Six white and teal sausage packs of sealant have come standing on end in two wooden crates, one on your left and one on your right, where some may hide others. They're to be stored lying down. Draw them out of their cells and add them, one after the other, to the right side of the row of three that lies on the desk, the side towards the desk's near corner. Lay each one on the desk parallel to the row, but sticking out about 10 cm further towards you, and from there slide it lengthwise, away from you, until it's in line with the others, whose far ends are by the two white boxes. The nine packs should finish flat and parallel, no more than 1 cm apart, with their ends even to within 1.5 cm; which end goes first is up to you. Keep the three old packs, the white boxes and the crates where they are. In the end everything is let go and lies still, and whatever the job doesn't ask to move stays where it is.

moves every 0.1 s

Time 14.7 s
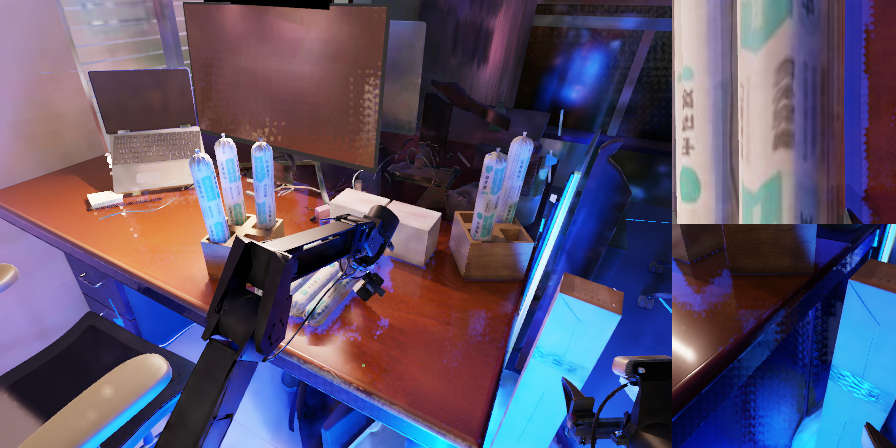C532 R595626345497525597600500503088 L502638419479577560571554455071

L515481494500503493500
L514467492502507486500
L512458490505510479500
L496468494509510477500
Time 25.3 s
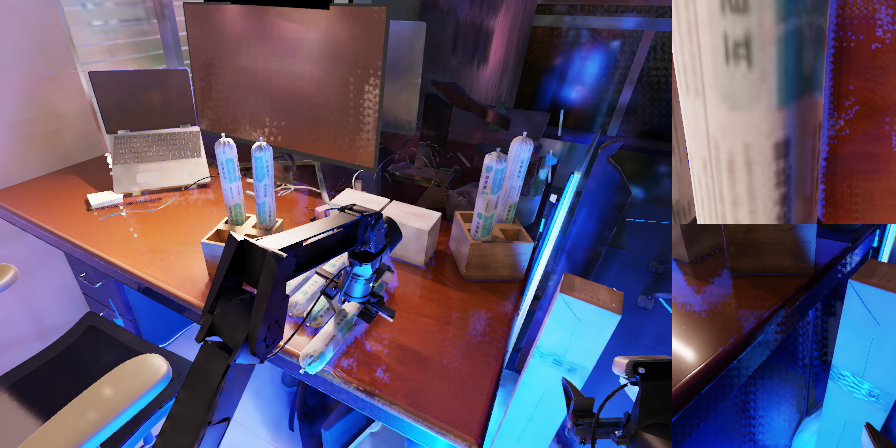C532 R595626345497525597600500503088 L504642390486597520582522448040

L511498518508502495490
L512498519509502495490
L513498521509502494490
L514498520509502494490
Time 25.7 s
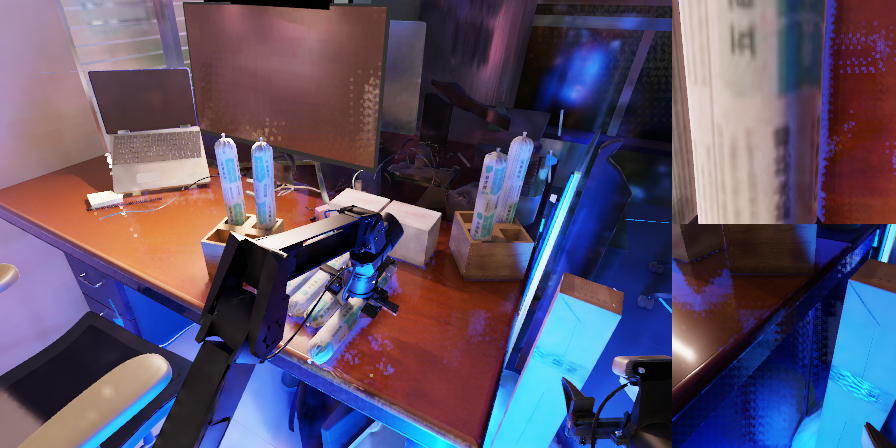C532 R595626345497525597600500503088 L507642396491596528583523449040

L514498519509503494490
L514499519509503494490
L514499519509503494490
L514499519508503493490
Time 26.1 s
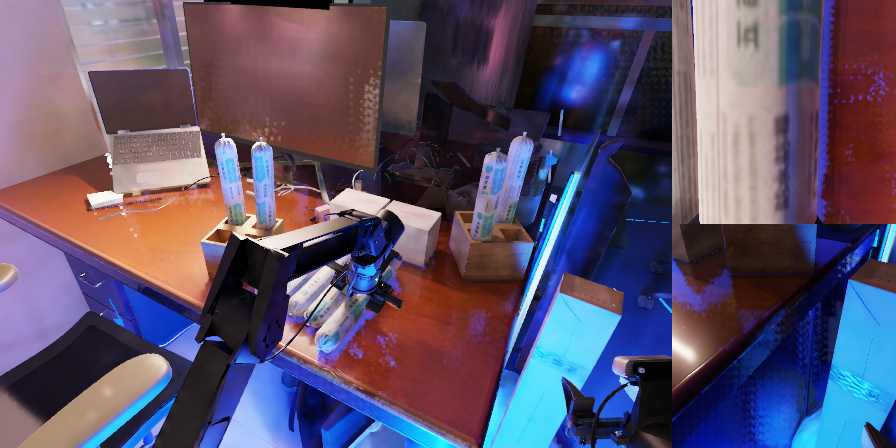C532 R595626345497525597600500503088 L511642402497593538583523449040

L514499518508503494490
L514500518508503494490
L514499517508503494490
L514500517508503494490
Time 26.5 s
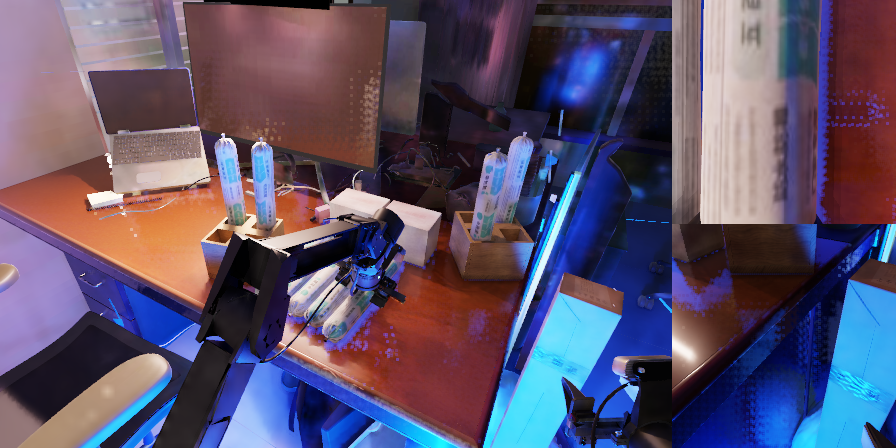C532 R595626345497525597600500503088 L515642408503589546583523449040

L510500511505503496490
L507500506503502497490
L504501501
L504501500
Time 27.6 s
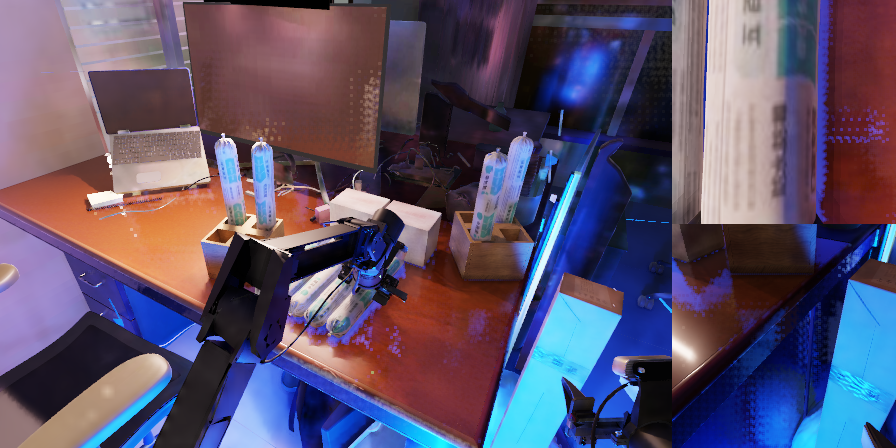C532 R595626345497525597600500503088 L516641411505586551583525449046

L496489501508501514511
L493488502510500518500
L489491504510499518500
L488493506509499516500
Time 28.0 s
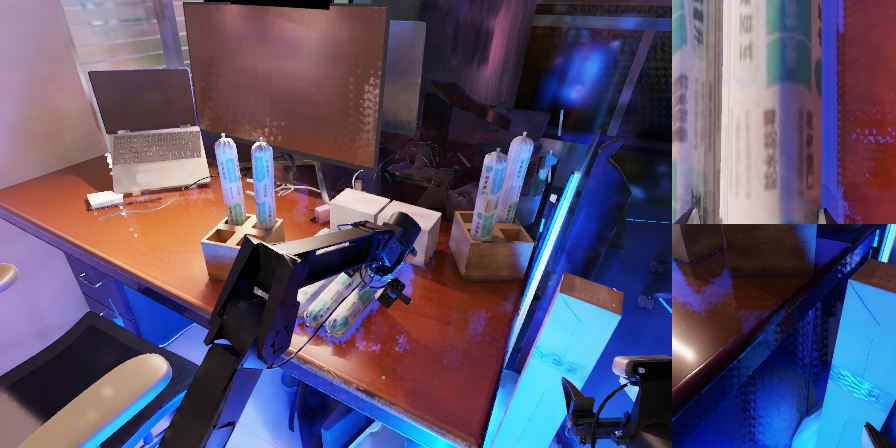C532 R595626345497525597600500503088 L516638411492580560575545451051

L491497504505499510500
L491498503503499506500
L491498502502498504500
L491497502501498503500
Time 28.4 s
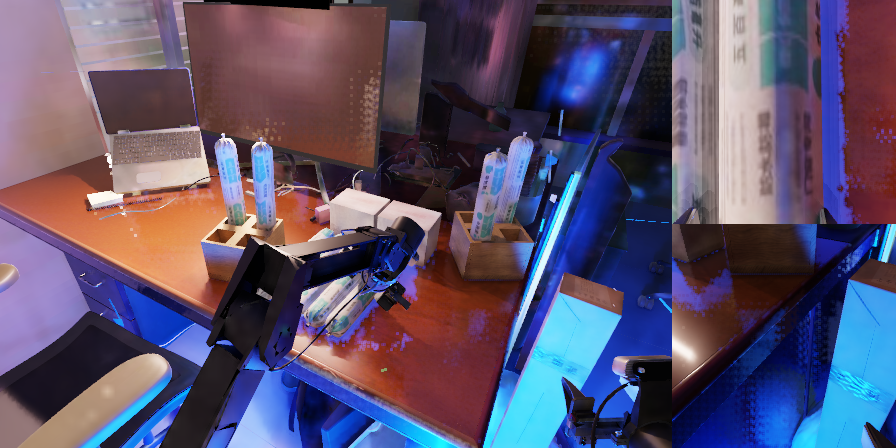C532 R595626345497525597600500503088 L516639412489578562573549452052

L491495502501498503500
L492495502501498503500
L492495502501498503500
L493496502501498502500
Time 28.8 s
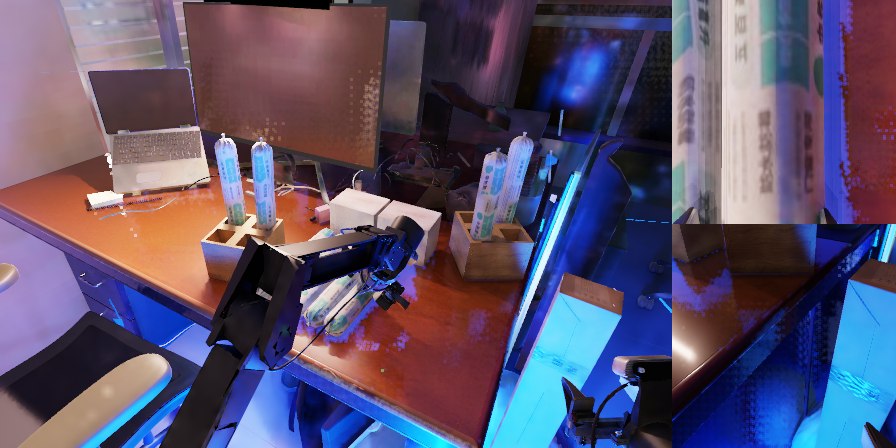C532 R595626345497525597600500503088 L515639412488577562572550452052

L495497501
L496498501
L497499500
L498499500
L498499500
L498499500
L498499500
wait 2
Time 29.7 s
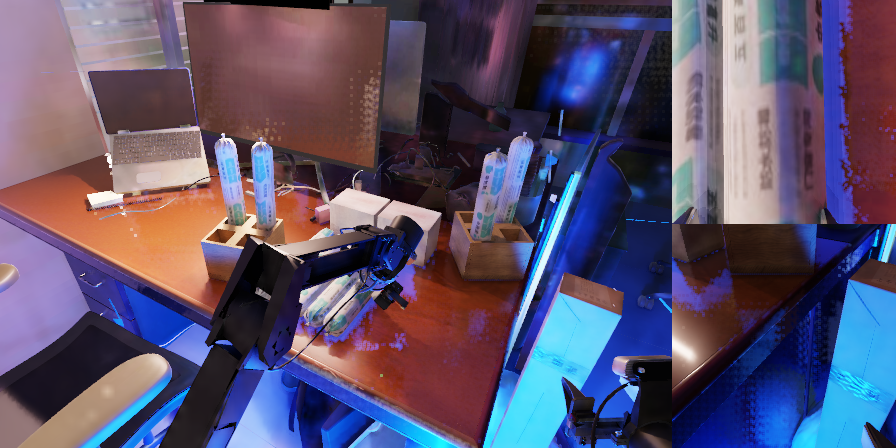C532 R595626345497525597600500503088 L514638412487577562572551453052

L501498499500499500520
L504497497500499501520
L509489495500501498511
L514482494501504494500
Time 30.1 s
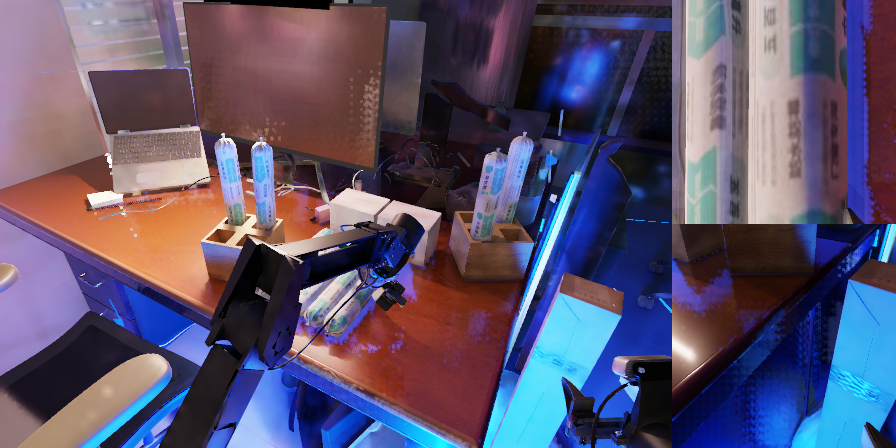C532 R595626345497525597600500503088 L512635412483576563572553455071

L512469492503507487500
L511460489505510480500
L498471498508508479500
L487484508511506480500
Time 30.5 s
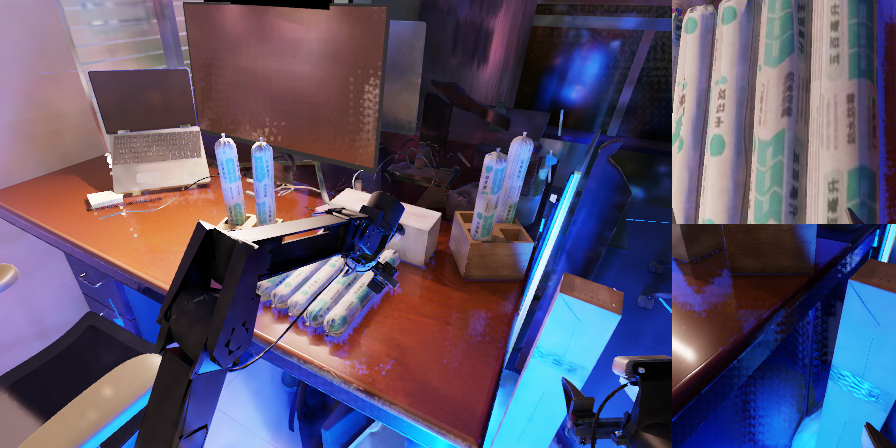C532 R595626345497525597600500503088 L507623410496571570579545458071

L475492517515503481500
L472489520518503479500
L472482521521503478500
L472480521521504478500
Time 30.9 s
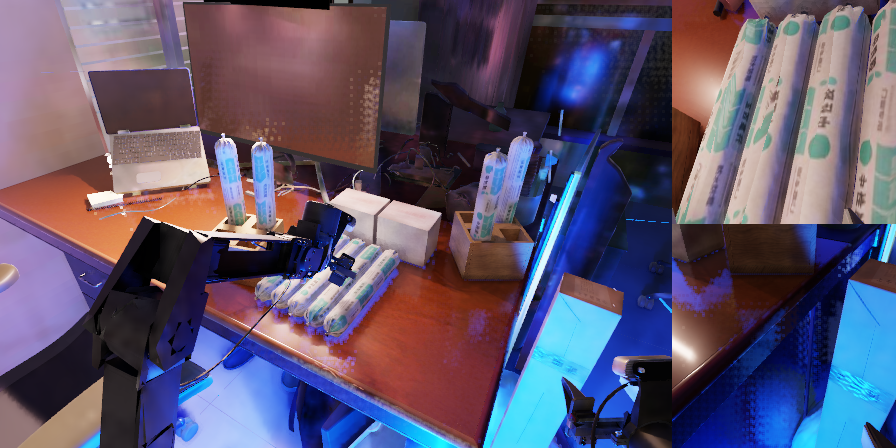C532 R595626345497525597600500503088 L488621417504556583589536472071

L473480521521505479500
L473480521522505479500
L472480520522504479500
L471479520522504480500
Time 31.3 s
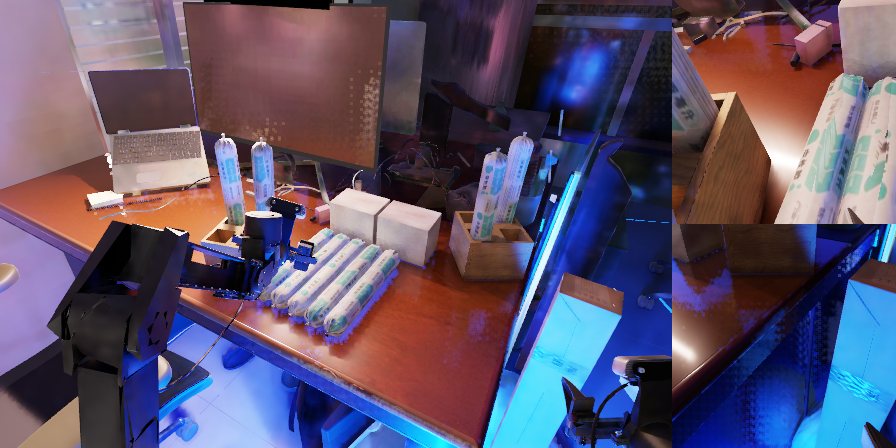C532 R595626345497525597600500503088 L469615425507532595597521486071

L472481522522505481500
L473484523521506482500
L485487524517507486500
L495488526513507489500
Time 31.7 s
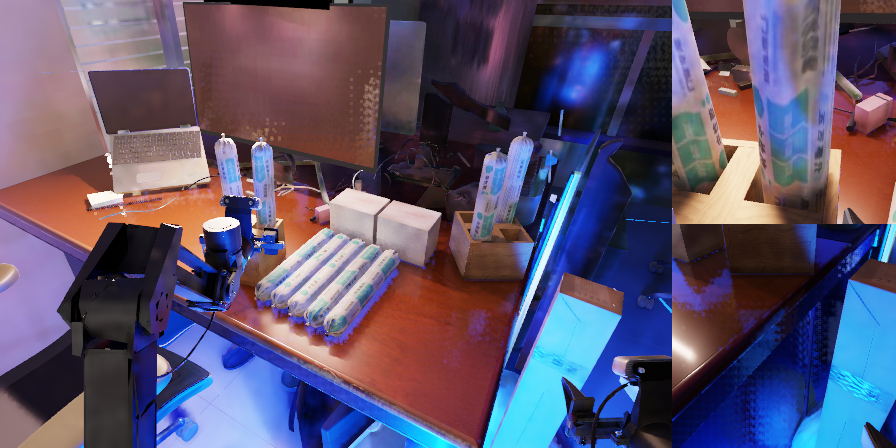C532 R595626345497525597600500503088 L452611435505510599600505494071

L509490517508508494500
L518495506505509497500
L520498501503509499500
L520499501502509499500
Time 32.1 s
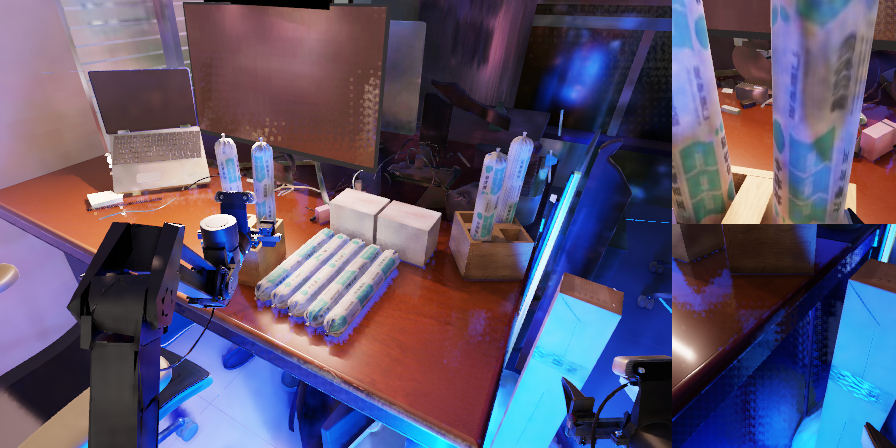C532 R595626345497525597600500503088 L451609438505505600600502495071

L520500501502509500500
L520500501502509500500
L515500500501507500500
L510499500501505500500
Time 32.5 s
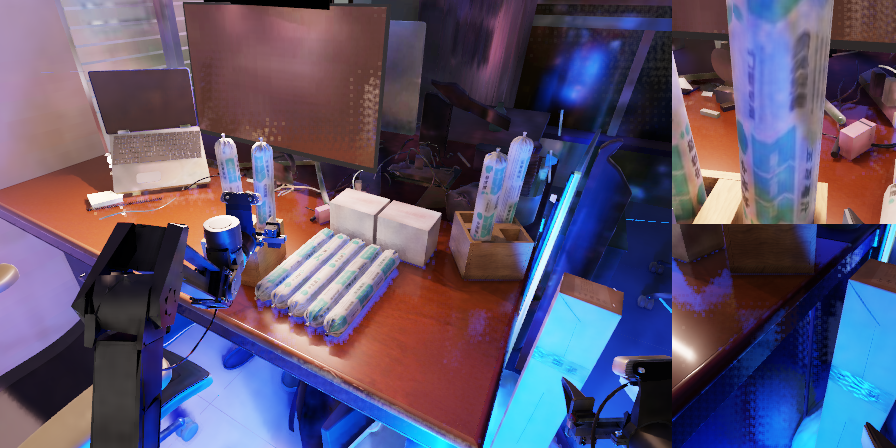C532 R595626345497525597600500503088 L455609438512504599599502488071

L504499500
hold
hold
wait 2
L501501507
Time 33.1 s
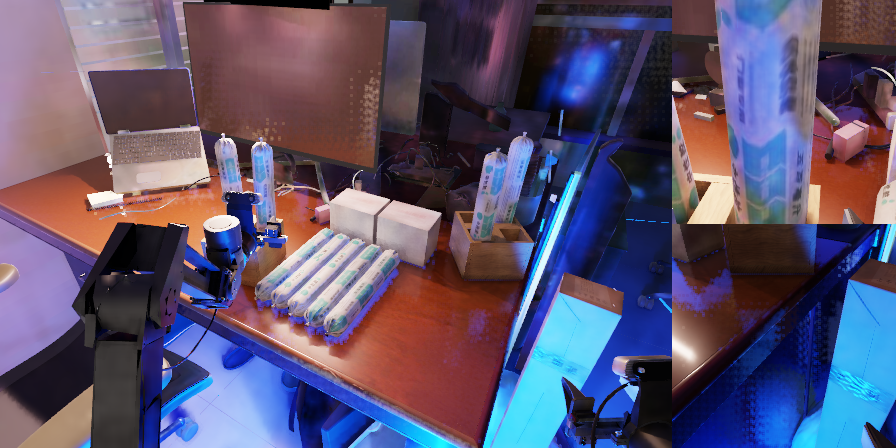C532 R595626345497525597600500503088 L456609438514503599599502486071

L502500515
L503502520
L504504521
L504505520
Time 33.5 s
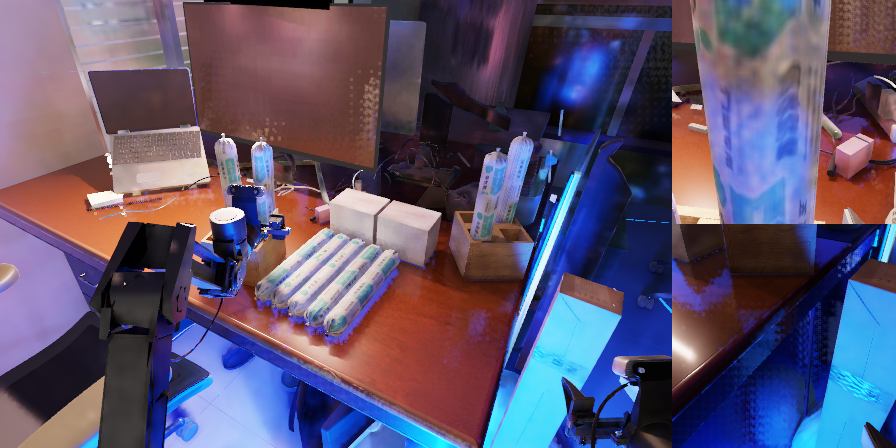C532 R595626345497525597600500503088 L458608446514502599599502486071

L503504519
L502504511
L500504504
L500503501
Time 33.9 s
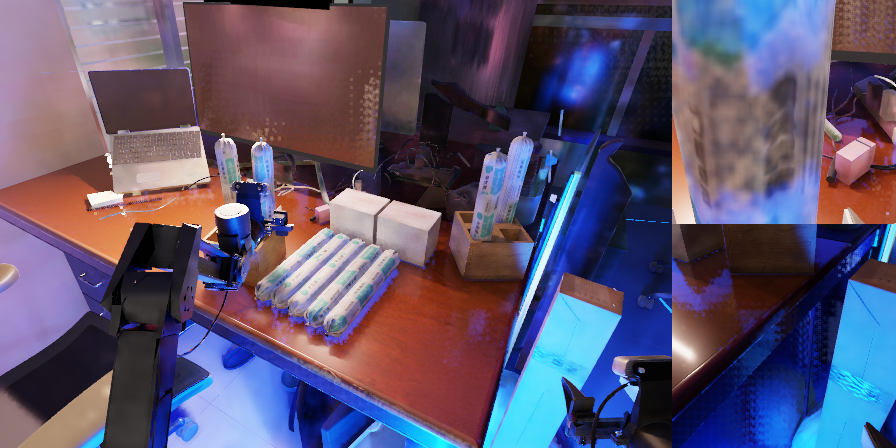C532 R595626345497525597600500503088 L458609449515503599599502485071

L499502500
L499503500
L499503500
L499502500
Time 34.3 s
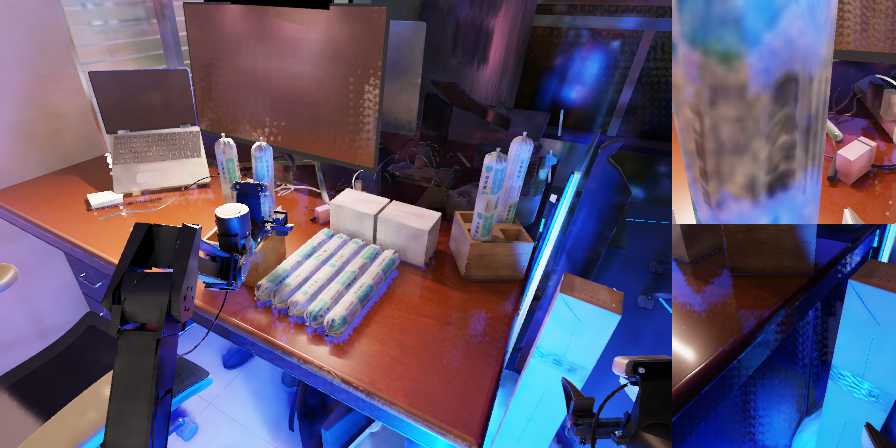C532 R595626345497525597600500503088 L458609449514503599599502486071

hold
hold
hold
hold
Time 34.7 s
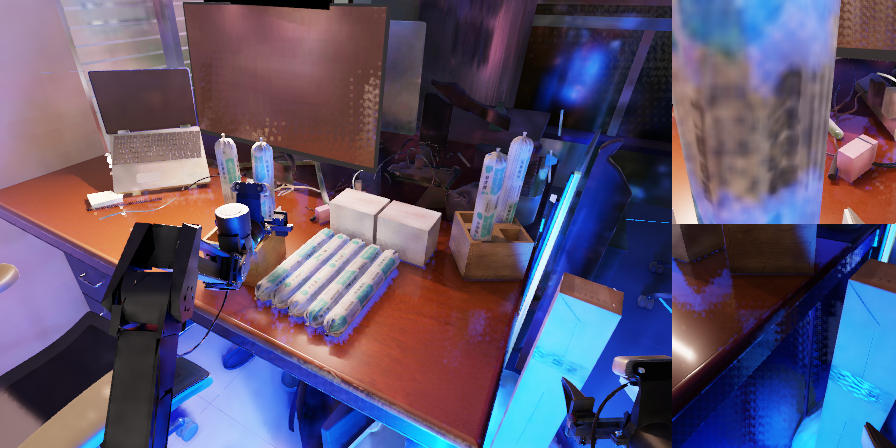C532 R595626345497525597600500503088 L458610449514504599599502486071

L501500500500500501460
L501500501500500501460
L500500501500500501460
L500499500500500500460
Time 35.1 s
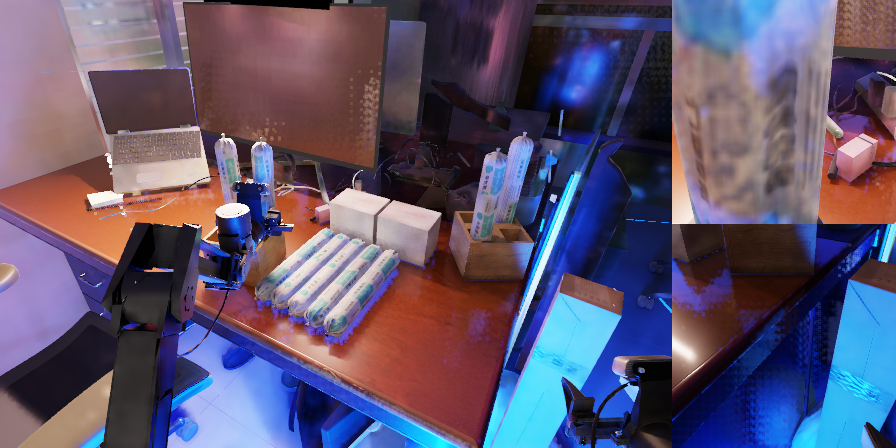C532 R595626345497525597600500503088 L458610449514504599599502486040

L497499499502500497460
L494499498503500493461
L494493498505500493461
L496487499506500496462
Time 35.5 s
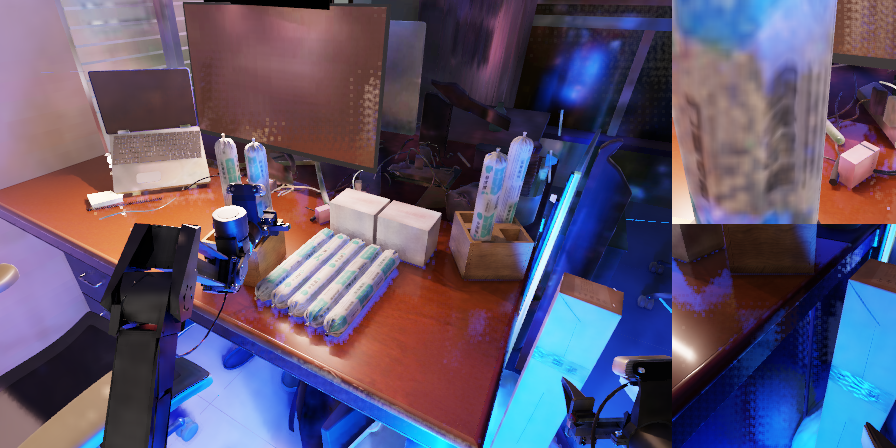C532 R595626345497525597600500503088 L457610449513502599599497487039

L499472499505500499490
L500458499505500499490
L500442499505501499490
L499426499508501499490
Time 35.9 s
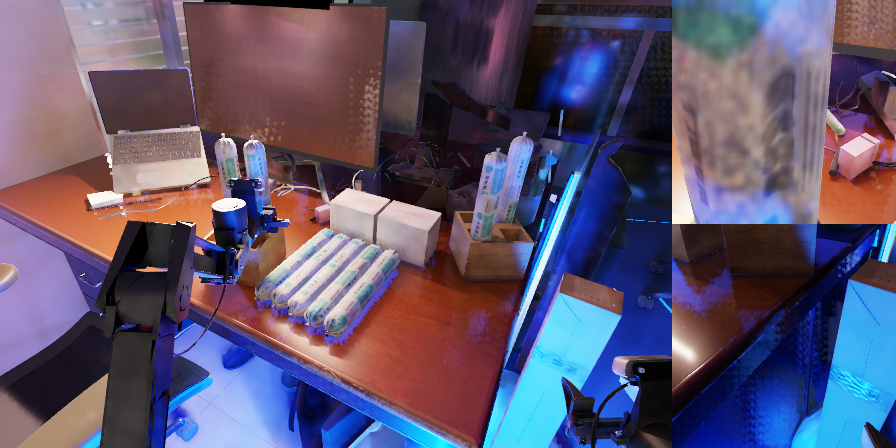C532 R595626345497525597600500503088 L456608449513509599599496487039

L499411498511501499490
L499401497514500499490
L500402496515500499490
L500409496513500500490
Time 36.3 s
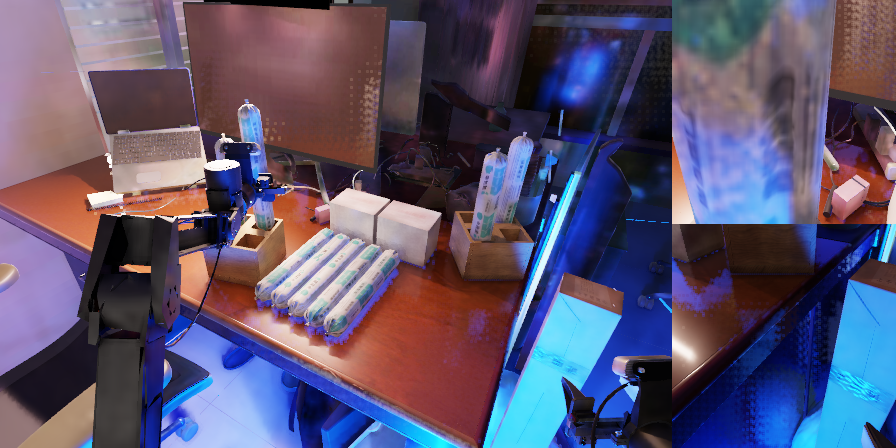C532 R595626345497525597600500503088 L456588451513508599599496487039

L504423488507501502490
L508431480502502504490
L515453469495503508490
L520473463491504511490
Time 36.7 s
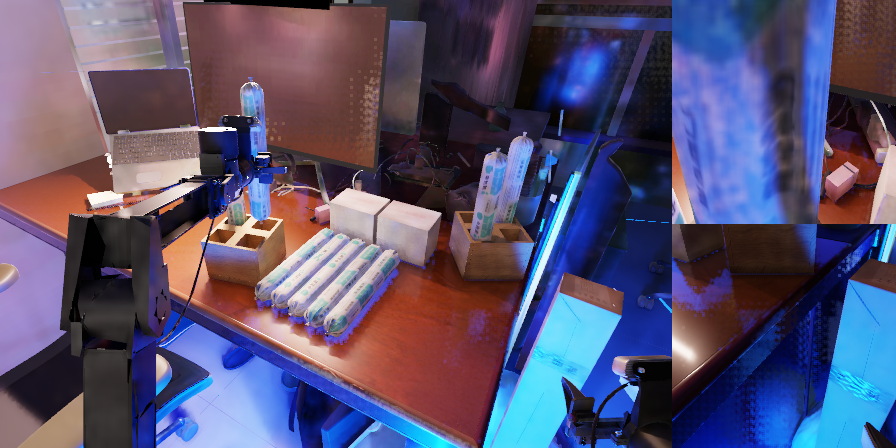C532 R595626345497525597600500503088 L458579444514522596599501486039

L523490460487505512490
L524501461485505512490
L525505461485505512490
L526504461486504512490
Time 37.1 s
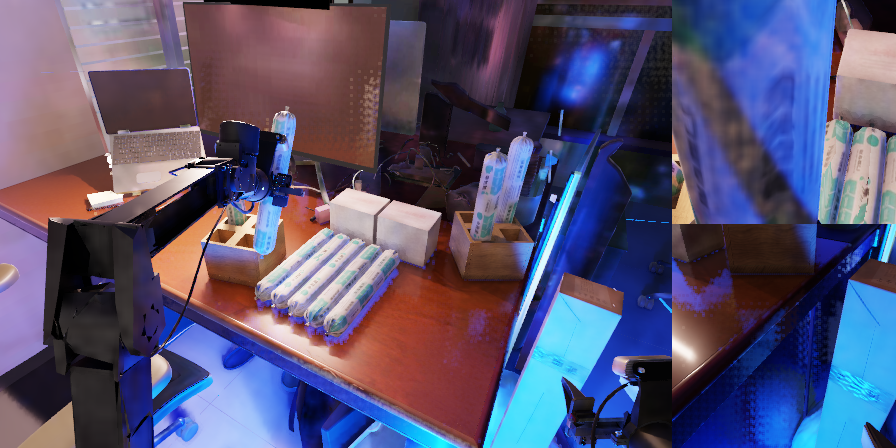C532 R595626345497525597600500503088 L469590427515553583596510476039

L529504462487504512490
L532506463487504511490
L535507466489503510490
L537508468490502508490
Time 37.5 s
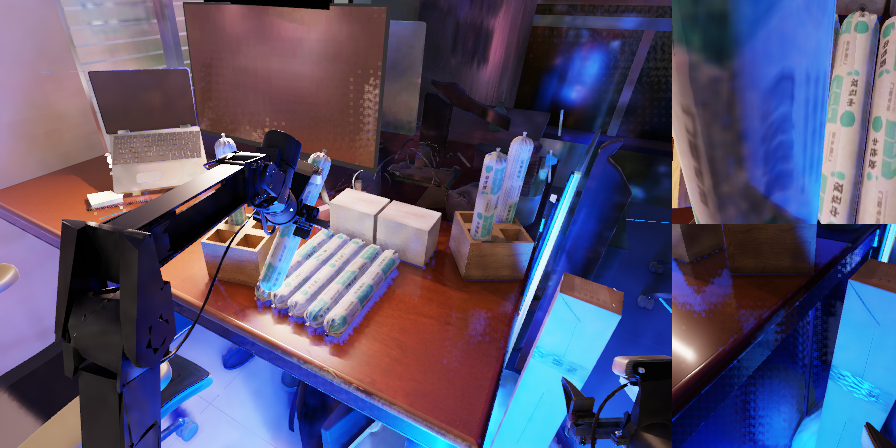C532 R595626345497525597600500503088 L481601410509576565592519465039

L538511471492501507490
L539515474492501506490
L538519475492500506490
L538520475492499506490
